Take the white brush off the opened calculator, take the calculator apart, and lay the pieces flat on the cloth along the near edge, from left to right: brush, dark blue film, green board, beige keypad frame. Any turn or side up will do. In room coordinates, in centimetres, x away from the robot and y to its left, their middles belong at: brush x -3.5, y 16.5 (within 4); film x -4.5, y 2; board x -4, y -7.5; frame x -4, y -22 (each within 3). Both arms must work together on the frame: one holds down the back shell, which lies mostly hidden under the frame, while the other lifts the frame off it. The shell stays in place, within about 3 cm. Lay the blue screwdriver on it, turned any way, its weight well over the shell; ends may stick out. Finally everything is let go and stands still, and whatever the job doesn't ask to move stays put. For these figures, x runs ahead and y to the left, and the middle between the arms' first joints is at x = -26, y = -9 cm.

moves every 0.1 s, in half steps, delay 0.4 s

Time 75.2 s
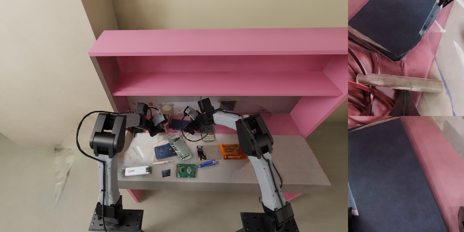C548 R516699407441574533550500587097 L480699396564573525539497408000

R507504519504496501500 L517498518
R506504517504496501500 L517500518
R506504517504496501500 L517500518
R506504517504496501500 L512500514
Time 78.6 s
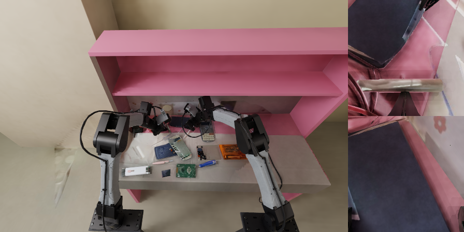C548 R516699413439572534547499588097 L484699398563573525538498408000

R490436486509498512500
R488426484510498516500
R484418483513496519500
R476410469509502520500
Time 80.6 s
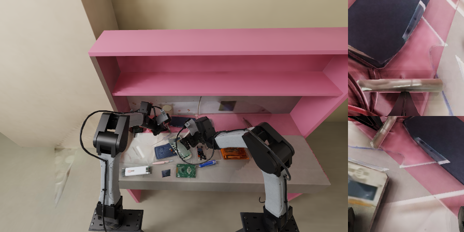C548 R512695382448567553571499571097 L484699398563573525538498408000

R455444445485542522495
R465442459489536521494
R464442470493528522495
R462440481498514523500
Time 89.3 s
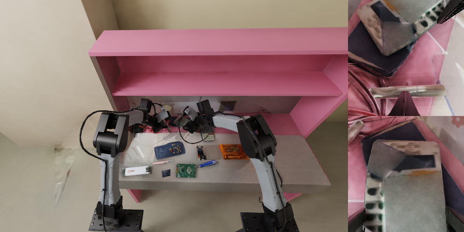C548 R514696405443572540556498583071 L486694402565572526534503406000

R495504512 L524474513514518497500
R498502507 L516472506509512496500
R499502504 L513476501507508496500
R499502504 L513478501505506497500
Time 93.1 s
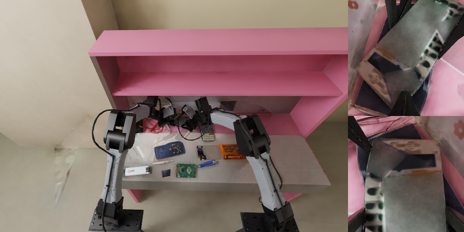C548 R512698409442573536552499586071 L494694409570568521515515402000

R502504500 L495516497
R501506498 L495516497
R502504500 L495516497
R501504498 L495514497
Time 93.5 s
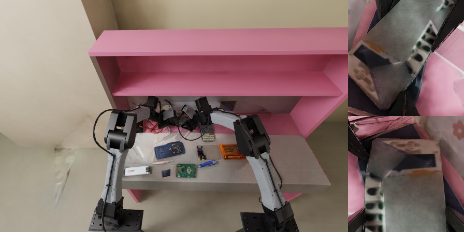C548 R512698409442573536551498586071 L494698408570569519514513402000

R501504498 L495514497
R501504498 L495514497
R501504498 L495514497
R501504498 L495512497
R500504498 L495512497
R500504498 L495512497
R500504498 L495512497
R501504498 L495512497
R501504498 L497512497
R501504498 L497512497
R501504498 L497512497
R501504498 L495510497
R500504498 L495512497
R501496498 L495512497
R504488499500500502500 L495510497
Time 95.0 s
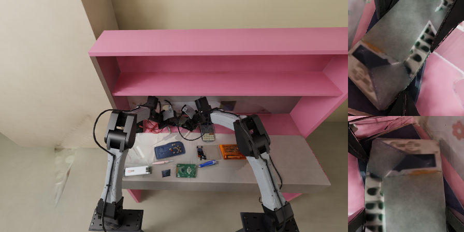C548 R512698409443573537552497586071 L494698408571568519514513402000

R502474501503500505500 L495512497
R502462500506500507500 L497512497
R502452500508500508500 L497510497
R502440500511500512500 L495512497
R507432496509500512500 L495510497
R513426493509500512500 L495510497
R524424488510500514500 L495510497
R531424484510498514500 L495510497
R534424481510498516500 L495510497
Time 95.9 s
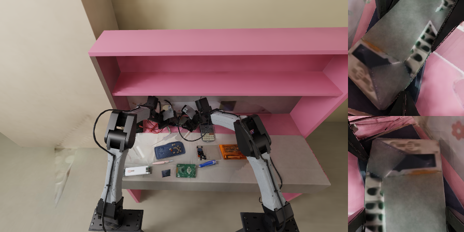C548 R513698409442572538552496585071 L494698408571568519514513402000

R535422483510498516500 L497510497
R533420482510496516500 L497510497
R530418480510496516500 L497510497
R528416481513494517500 L497510497
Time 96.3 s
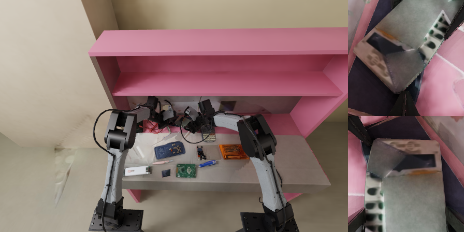C548 R517698405443572539554497584072 L494698408571568519514513402000

R526416479515494517500 L497510497
R528412472515492517500 L497510497
R531408466514492515500 L497510497
R535406458516490513500 L497510497
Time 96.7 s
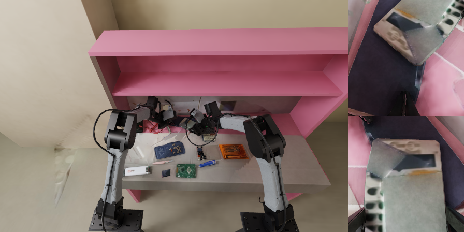C548 R524697401443573539556499583072 L494698408571568519514513402000

R534402454517490512500 L497508497
R534400453519490512500 L497498497500498502500
R531398451520488514500 L497488497
R534400454520488514500 L495472497504498501500
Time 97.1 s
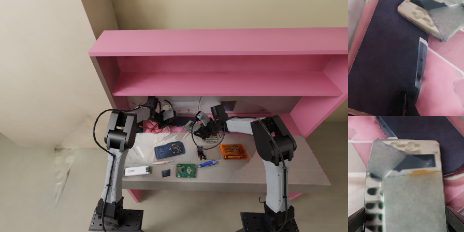C548 R531697394443573538557502582072 L494698408571568519514513402000

R539406457520488514500 L496456501508498500500
R548410461519484512500 L499442502510498500500
R555410464519480512500 L499428504514498497500
R573410470522474513500 L509422494514498497500
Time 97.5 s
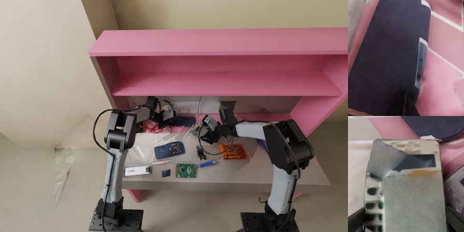C548 R540693383445575537558503581072 L494698408571567519514513402000

R586412472526470512500 L518416483511496495500
R594414479528468512500 L533412473513496493500
R594414481532464513500 L548408461510496491500
R593408491538462511500 L558404453510498489500
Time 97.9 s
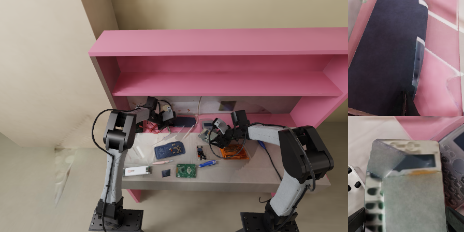C548 R552691375445577533558506581072 L494698405571568519514512402000

R597400509546462511500 L561396454509496487500
R600406514548462509500 L561394454511496485500
R604422511545464507500 L559390456511496485500
R597434511545466505500 L560388458512496483500
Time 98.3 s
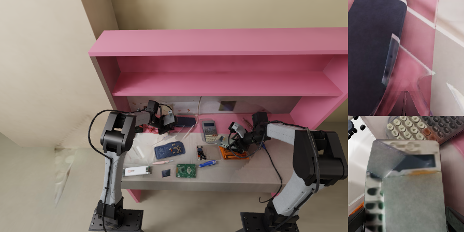C548 R572690365442579522553515583072 L495699397569570518516510402000

R592438514546468503500 L561386462512494483500
R575442520546474501500 L567386453511494487510
R562446524543478500500 L571386445511492493510
R539450525537484499500 L578388439514490497517
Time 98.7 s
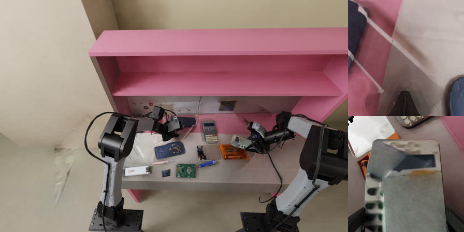C548 R590683360437576516543517589072 L501699385568572516517506402000

R527456526534488498500 L577390438514488497511
R515458527531492499500 L575396436512486497515
R511460526527496500500 L573398437510484498511
R509460527527498500500 L571406439509484496511
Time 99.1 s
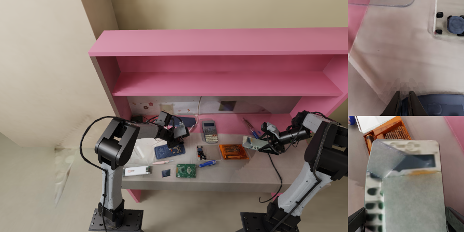C548 R602681358434574514535513593072 L507697374565574514518503402009

R508460525525500500500 L569414439511486493506
R508460525525500500500 L565426445512488489500
R508460525524500498500 L563434447511488485500
R506462523523500501500 L560434460512490481500
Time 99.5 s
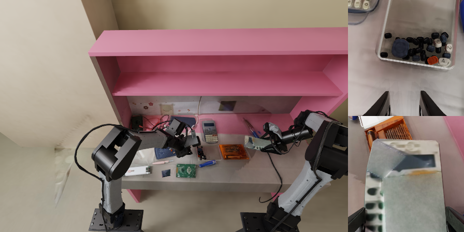C548 R604680358434574514530509595072 L518694357557581515520504402031

R503466520518500500500 L558430469513492476500
R501470514515500501500 L549428482511494477500
R500480508508500500500 L541428490507496480500
R499490504 L538418505509496477500
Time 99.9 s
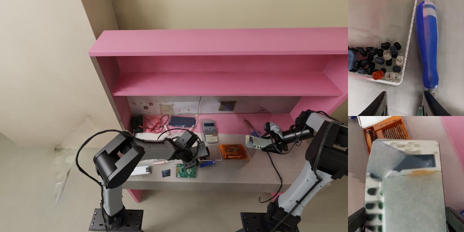C548 R605680359434573516530506595072 L525697345551584517523505403035

L539416509510498475500
L539416509510498475500
L539416509510500475500
L539416509509500477500
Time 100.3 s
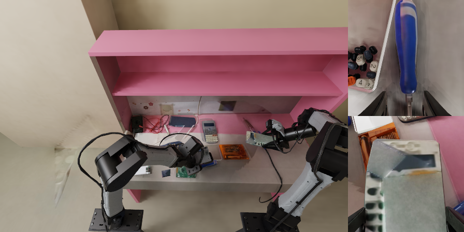C548 R605676361434572521529499596072 L527698340550585518525506403035

L539414507509502477500
L537418507509502477500
L533428510507502480500
L527448508504502484500
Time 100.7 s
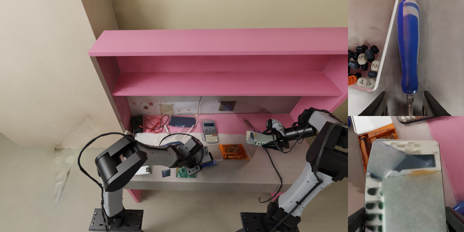C548 R605675362434572522529499596072 L527698340550584519526507404035

L516472504502502491500
L506490500
L502496500
hold
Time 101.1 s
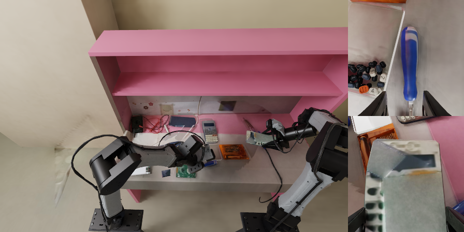C548 R605675362434572522529498596072 L530690341556580522527508404035

hold
hold
L511502501
L518506500
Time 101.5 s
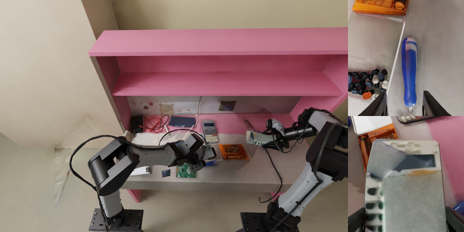C548 R605675362434572521529499596072 L532688341558578522526507404035

L528514497500498502500
L528528495
L516548498498494507500
L500560502498494509500
L490566502497494511500
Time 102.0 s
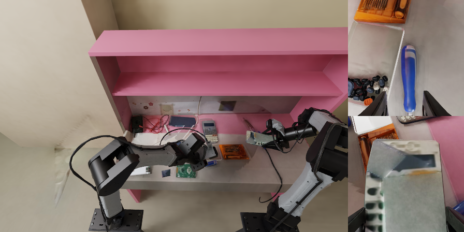C548 R605675362434572521529499596072 L534686341561576522526508404035

L484572500495494514500
L481578497495496514500
L478582495495496514500
L473584492494496516500
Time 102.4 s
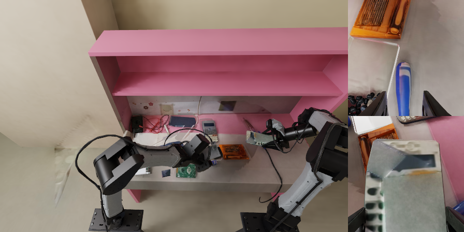C548 R605675362434572521529499596072 L539686340563574523525508404035

L468590489492496518500
L468580489492496518500
L468570489494496516500
L468564489494496516500
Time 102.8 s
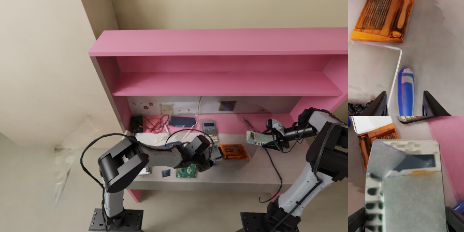C548 R605675362434572521529499596072 L541688342565572524526509404035

L468562489494496516500
L468562489494496516495
L468562489494496516495
L475552492495496514490
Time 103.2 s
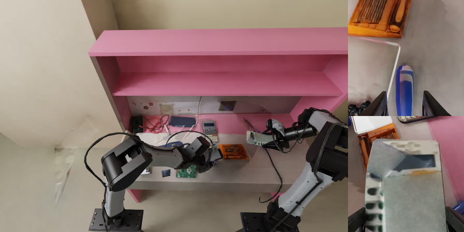C548 R605675362434572521530499596072 L541691342564573524526509404035

L484528496498498509490
L494510500499500504490
L498502499500500502490
L500502498500500500490
